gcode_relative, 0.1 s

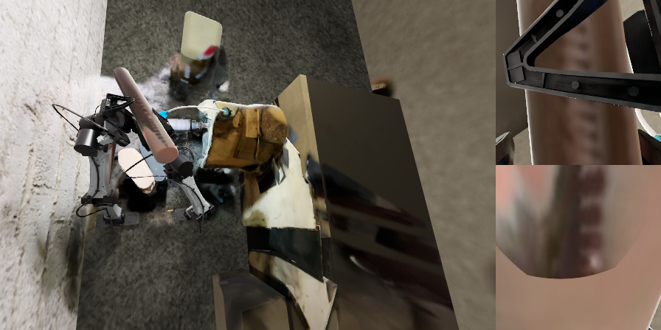R 292 22 737, 46 46 76, 49 -85 21, 56. L 328 40 708, 12 -81 57, -19 -58 -79, 76. Camera 13 -28 1336, 21 -40 -89, -8 -92 39

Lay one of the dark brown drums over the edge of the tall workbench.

T1 G91 G1 X-0.7 Y-0.7 Z1.3 A-0.1 B-0.2 C-0.1 S15.0
T2 G91 G1 X-3.3 Y16.5 Z-11.2 A0.1 B1.3 C1.0 S75.5
